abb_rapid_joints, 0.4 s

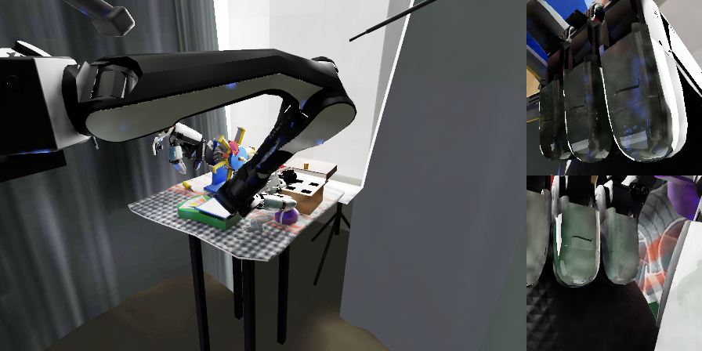R joints -51 -70 44 -135 -57 -9, 436 -188 51, 39 -32 -86, -63 -77 0, 21, tips 52 97 65, 58 52 72, 21 78 1, 33 77 -15, 45 76 -30. L joints 27 -47 51 -90 -16 140, 425 193 69, -8 -52 -85, 99 -14 -1, 30, tips 28 -108 69, 31 -56 76, 12 -85 1, 27 -83 -11, 43 -81 -24. Camera -200 -564 416, 75 55 -37, 59 -81 0
T_ROB_R: MoveAbsJ [-51.2,-70.3,44.4,-135.0,-56.9,-8.7], vmax, fine, tool0;
T_ROB_R: g_MoveTo 21.4;
T_ROB_R: Set_thumb [52.3,96.8,65.0];
T_ROB_R: Set_index [57.9,52.2,71.5];
T_ROB_R: Set_middle [21.4,78.4,1.3];
T_ROB_R: Set_ring [33.2,76.6,-14.6];
T_ROB_R: Set_little [45.5,76.0,-30.3];
T_ROB_L: MoveAbsJ [27.5,-46.6,51.3,-89.7,-16.0,139.8], vmax, fine, tool0;
T_ROB_L: g_MoveTo 29.6;
T_ROB_L: Set_thumb [28.1,-108.2,69.3];
T_ROB_L: Set_index [31.0,-55.5,75.8];
T_ROB_L: Set_middle [11.7,-84.8,1.2];
T_ROB_L: Set_ring [27.5,-83.1,-11.3];
T_ROB_L: Set_little [43.4,-81.3,-23.7];

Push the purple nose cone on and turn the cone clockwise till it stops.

T_ROB_R: MoveAbsJ [-46.8,-65.2,39.6,-131.3,-54.1,-11.4], vmax, fine, tool0;
T_ROB_R: g_MoveTo 0.0;
T_ROB_R: Set_ring [33.1,76.6,-14.6];
T_ROB_L: MoveAbsJ [27.5,-46.5,51.3,-89.6,-16.2,139.8], vmax, fine, tool0;
T_ROB_L: g_MoveTo 28.1;
T_ROB_L: Set_thumb [28.1,-107.9,69.2];
T_ROB_L: Set_index [31.0,-56.1,75.7];
T_ROB_L: Set_little [43.3,-81.2,-23.8];
